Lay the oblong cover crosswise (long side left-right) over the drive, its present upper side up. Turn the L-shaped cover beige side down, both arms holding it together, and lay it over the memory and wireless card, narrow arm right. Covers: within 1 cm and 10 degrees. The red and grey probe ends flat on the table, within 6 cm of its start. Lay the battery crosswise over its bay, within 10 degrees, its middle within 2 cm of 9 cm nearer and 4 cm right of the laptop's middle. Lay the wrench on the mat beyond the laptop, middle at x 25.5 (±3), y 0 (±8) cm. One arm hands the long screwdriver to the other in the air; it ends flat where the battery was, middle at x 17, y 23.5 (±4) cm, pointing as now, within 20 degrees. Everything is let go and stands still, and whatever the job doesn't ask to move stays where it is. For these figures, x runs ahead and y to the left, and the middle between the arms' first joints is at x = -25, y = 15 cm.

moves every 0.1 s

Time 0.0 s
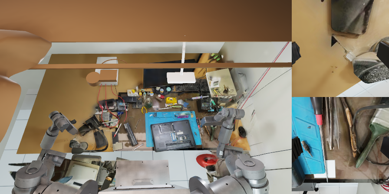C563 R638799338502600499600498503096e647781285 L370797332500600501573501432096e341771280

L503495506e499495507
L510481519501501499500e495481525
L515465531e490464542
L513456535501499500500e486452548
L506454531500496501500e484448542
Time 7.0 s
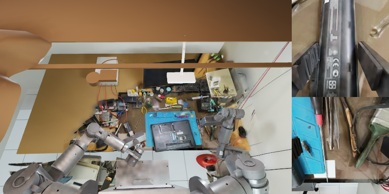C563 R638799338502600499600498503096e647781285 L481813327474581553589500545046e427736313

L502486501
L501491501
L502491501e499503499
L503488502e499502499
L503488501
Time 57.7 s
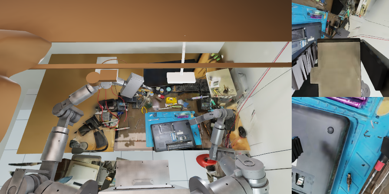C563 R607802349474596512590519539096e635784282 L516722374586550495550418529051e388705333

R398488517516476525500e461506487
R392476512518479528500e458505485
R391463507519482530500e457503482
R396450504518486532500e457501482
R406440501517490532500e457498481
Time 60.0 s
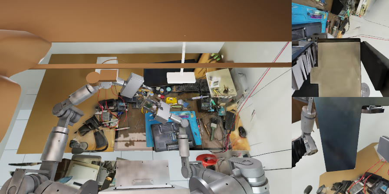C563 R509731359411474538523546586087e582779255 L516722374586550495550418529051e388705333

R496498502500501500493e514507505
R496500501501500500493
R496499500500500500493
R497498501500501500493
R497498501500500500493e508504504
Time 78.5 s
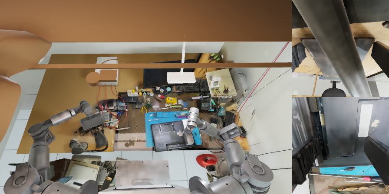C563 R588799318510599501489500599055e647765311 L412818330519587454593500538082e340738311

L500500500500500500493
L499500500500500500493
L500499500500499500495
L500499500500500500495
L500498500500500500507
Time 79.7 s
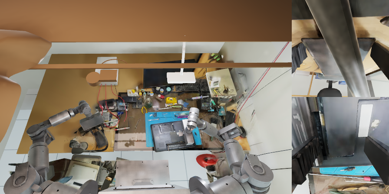C563 R588799318510599501489500599055e647765311 L414817329523587456589500545080e338738310

L506500496500484500500
L505500496500485500500
L505500496500484500500
L505500496500484500500
L505501496499484500500
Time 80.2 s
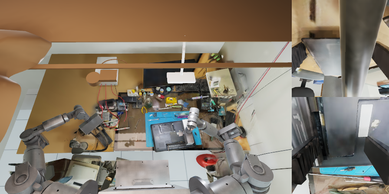C563 R588799318510599501489500599055e647765311 L417817327536587465570500571080e329739303

L504501497499484500500
L504500497500485501500
L504500497500485501500
L503500498500484500500
L502501498500484500500
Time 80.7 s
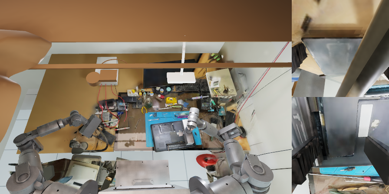C563 R588799318510599501489500599055e647765311 L420817327544587478545500589080e322740296

L501501498500487500500
L500500499500490500500
L500501499500492500500
L500502499500494500500
L500501499500497500500
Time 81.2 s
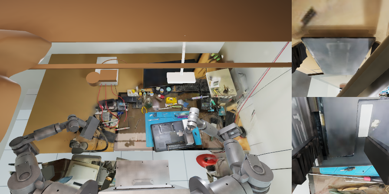C563 R588799318510599501489500599055e647765311 L420817326548587486530500596080e318740292

hold
L500500500500500500514
L500500500500500500508
hold
hold
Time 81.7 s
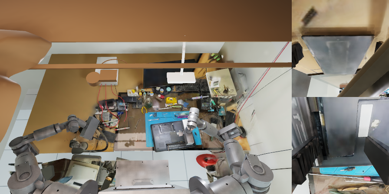C563 R588799318510599501489500599055e647765311 L420817326548587486529500596089e318740292

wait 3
L500494499
L501488499
L502487499e500503498
L501487499e501504497
L502487498
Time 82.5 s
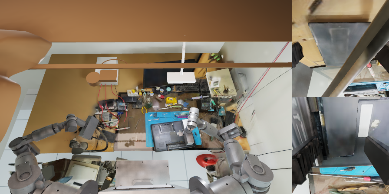C563 R588799318510599501489500599055e647765311 L420812326548587486529500596089e318740291

L502487499
L501486499
L501489499
L498490501
L495489503e499502497
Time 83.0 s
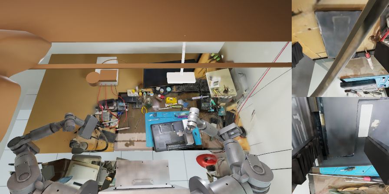C563 R588799318510599501489500599055e647765311 L420805325548587486529500596089e317738292

L495488503e499503497
L496487502
L495488503
L495488503
L495487503
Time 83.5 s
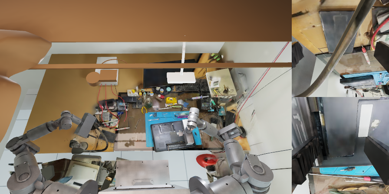C563 R588799318510599501489500599055e647765311 L417798326548587485529500596089e316738291

L496489503
L498495502e501504499
Le502505498
hold
hold
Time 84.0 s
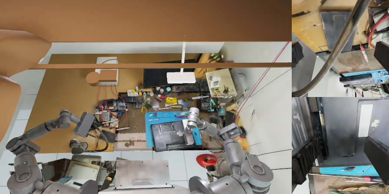C563 R588799318510599501489500599055e647765311 L416796327548587486529500596089e317738291

hold
L501498502500502500500e504501504
L504493510502508500500e512501513
L508485518505515500500e522500523
L511477523506521500500e530497531
L513470523506524500500e535493536
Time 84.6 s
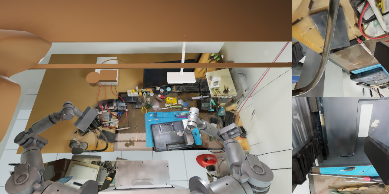C563 R588799318510599501489500599055e647765311 L419790333543588480550495586089e324738300

L515465522506525499500e537489535
L513465518504523499500e534487531
L510469512503519499500e528487524
L507481507503512499500e517491514
L504493503501504499500e506497505
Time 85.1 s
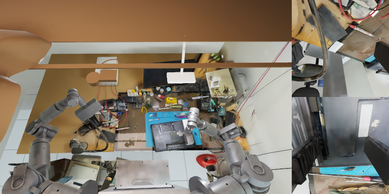C563 R588799318510599501489500599055e647765311 L423775341535590472579489561089e339732314

hold
hold
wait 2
L501501499500501501500e501500501
L504504497501505501500e505499503
L509508495503510500500e509499505
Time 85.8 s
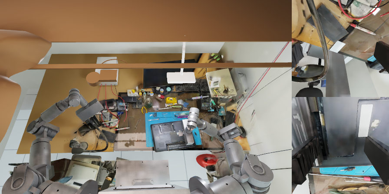C563 R588799318510599501489500599055e647765311 L425775341533590471581489557089e341732315

L514511492504514501500e514499507
L517514488504519502500e521498510
L520517486504523502500e525497512
L521520485505526502500e528496512
L522521483505530502500e531495512
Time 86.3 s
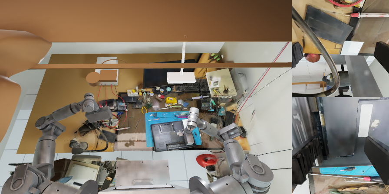C563 R588799318510599501489500599055e647765311 L436785334516594468598488514089e354730322

L521522481505532502500e534494512
L520523480505534502500e536493511
L518523481504536503500e540492510
L516522482504537504500e542491509
L514521482504539504500e543490507
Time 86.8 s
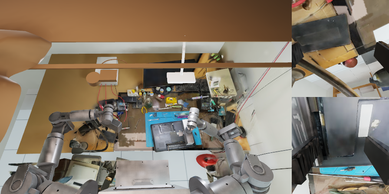C563 R588799318510599501489500599055e647765311 L446798324490596475584495446089e375726328

L510520485503539505500e542490505
L508519487501538506500e543490503
L506518489501536507500e541489501
L503516491501535507500e539490499
L502513494500533507500e536490498
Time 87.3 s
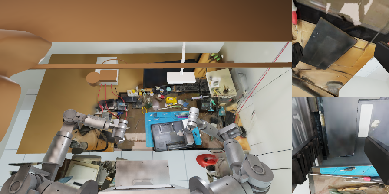C563 R588799318510599501489500599055e647765311 L449808318466594493527503404089e397720329

L501511497500530508500e534490496
L500509499499528508500e531491495
L500508500499524508500e527493495
L499506501500520507500e523494495
L499504501499516505500e517494496
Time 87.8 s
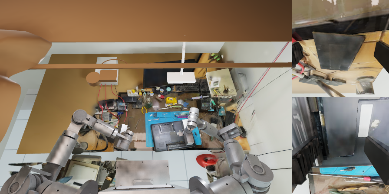C563 R588799318510599501489500599055e647765311 L449812317454588510483502402089e411716327

L499502501499511504500e512496497
L500501501500506503500e508498498
Le503500499
hold
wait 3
L498502500
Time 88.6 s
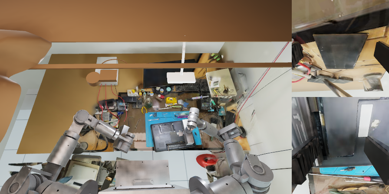C563 R588799318510599501489500599055e647765311 L448813318452587514472500404089e414715327

L497505501
L496505501
L496504500
L497504500
L498504500
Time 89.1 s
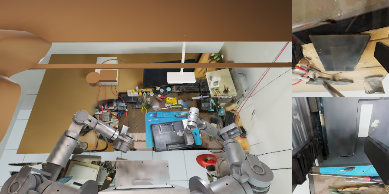C563 R588799318510599501489500599055e647765311 L447815318452587514472500404089e413716327

L498504500
L498503501
L498502501
L498502500
L498503500
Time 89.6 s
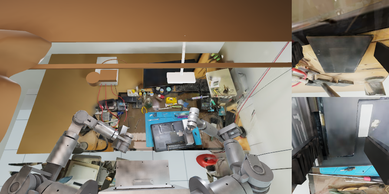C563 R588799318510599501489500599055e647765311 L446817318452587514472500404089e412717327

L498503500
L499502500
L500502500
hold
L500501500
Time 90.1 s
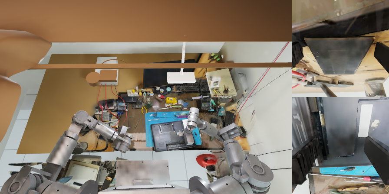C563 R588799318510599501489500599055e647765311 L445818318452587514472500404089e412718327

L500502500
L500502500500500500495
L500500500500500500495
L500500500500500500493
L500500500500500500493
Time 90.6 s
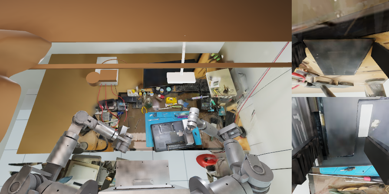C563 R588799318510599501489500599055e647765311 L445818318452587514472500404081e412718326

L500500500500500500493
L500500500500500500493
L500500500500500500493
L500500500500500500495
L500500500500500500495
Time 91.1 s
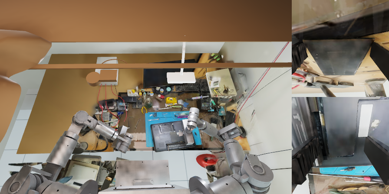C563 R588799318510599501489500599055e647765311 L445818318452587514472500404079e412718326

L500498500500500500507
L500496500
L500497500
hold
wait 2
L506500499
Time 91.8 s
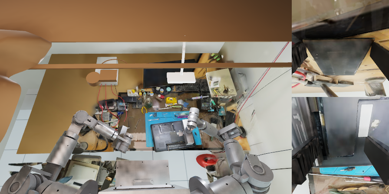C563 R588799318510599501489500599055e647765311 L446817318452587514472500404079e413718326

L511500497
L513500496500499500500
L514500497
L513500497
L513499496500499500500
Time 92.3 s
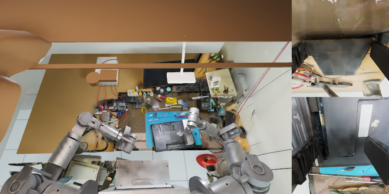C563 R588799318510599501489500599055e647765311 L453817317452586513474500404079e419718324

L513499496
L511500497500499500500
L511500498
L513500498500499500500
L514500498500498500500
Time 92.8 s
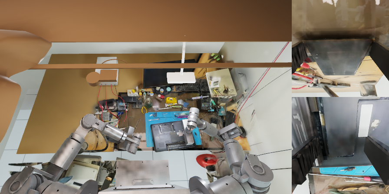C563 R588799318510599501489500599055e647765311 L459817316451586512476500403079e425718321

L514500499
L514501499500499500500
L513501498500498500500
L513500498
L511500498499499500500
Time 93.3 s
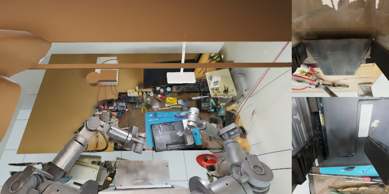C563 R588799318510599501489500599055e647765311 L467817315451586511479500402079e432719317

L511500499499498500500
L513500500
L514500500500499500500
L514500500500498500500
L514500500500498500500e509508490
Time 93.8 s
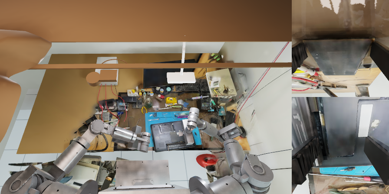C563 R588799318510599501489500599055e647765311 L474817316450586509483500401079e438720313

L513500501500498500500e509509490
L513501500
L511501500500499500500
L506501499
L501500499
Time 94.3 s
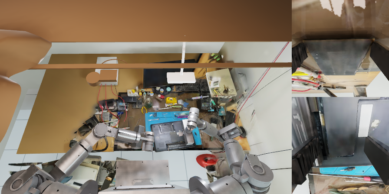C563 R588799318510599501489500599055e647765311 L479817316450587507485500401079e443723309

L500500500500500500514
L500500500500500500512
hold
hold
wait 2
L495500501499500494500
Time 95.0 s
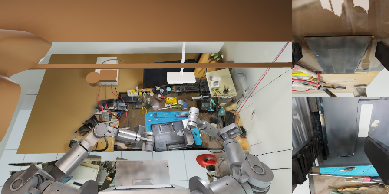C563 R588799318510599501489500599055e647765311 L479817316450586507485500401091e443723309

L490501502498500488500
L488500505498499490500
L489500504499499492500
L491500502499500491500e466505516
L492500502498500491500e466506514
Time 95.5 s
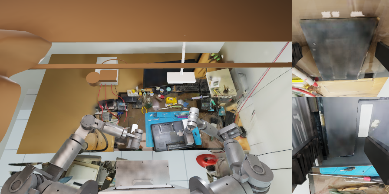C563 R588799318510599501489500599055e647765311 L474817317470595505485500401091e421722322

L493501501498499493500
L492501501499499494500
L494500502499500494500
L495500502499500495500
L495501501499500495500
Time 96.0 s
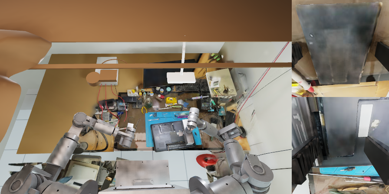C563 R588799318510599501489500599055e647765311 L471818317481598503485500401091e409723326

L495501501499500495500
L495501501499500496500
L497500501500500497500
L497500500500500497500
L497501500499500497500
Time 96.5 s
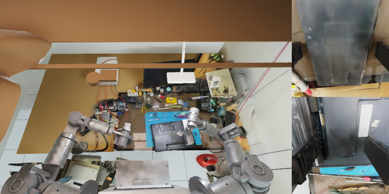C563 R588799318510599501489500599055e647765311 L469818317488599502485500401091e401724327

L497501501499499497500
L497500501
L498500500500500498500
L498500500500500497500
L497501500499500498500
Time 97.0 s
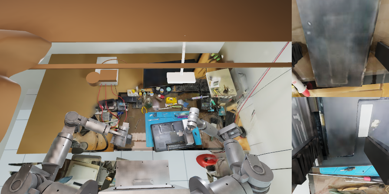C563 R588799318510599501489500599055e647765311 L468818318493600501485500401091e395726328

L498501501499500498500
L498500501500500497500
L498500500
L498500500499500498500
L498500500e489507498
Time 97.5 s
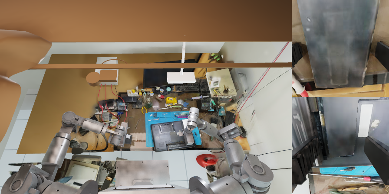C563 R588799318510599501489500599055e647765311 L467818318498600500485500401091e391727328

L497501501500500498500
hold
hold
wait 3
L500501500
L500503500
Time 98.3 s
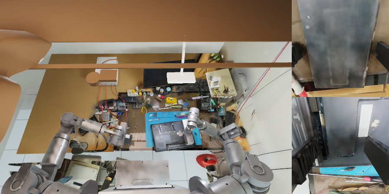C563 R588799318510599501489500599055e647765311 L466818318499600500485500401091e388729327

L500502500500500499495
L500501500500500499495
L499501500500500500493
L500500500500500500493
L500500500500500500493
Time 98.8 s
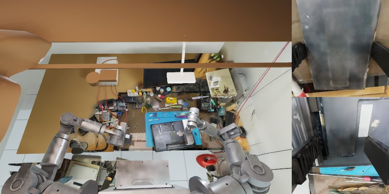C563 R588799318510599501489500599055e647765311 L466819318500600500485500401083e388729327

L500500500500500500493
L500500500500500500493
L500500500500500500495
L500500500500500500495
L500498500499500497507
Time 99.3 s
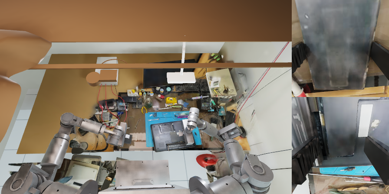C563 R588799318510599501489500599055e647765311 L466819318500600500485500401079e388729327

L500496500499500494500
L499496500499500494500
L499496500498500494500
L499498500498500493500e477513494
L499500500499499492500e474517491
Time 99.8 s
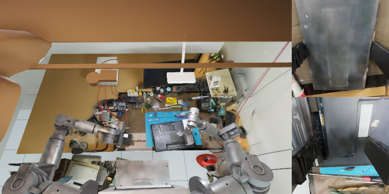C563 R588799318510599501489500599055e647765311 L467817318514599498485500401080e376733325

L503500500498499490500
L504500501498500489500
L507501502498500489500
L511501503498500489500
L510501502498500491500
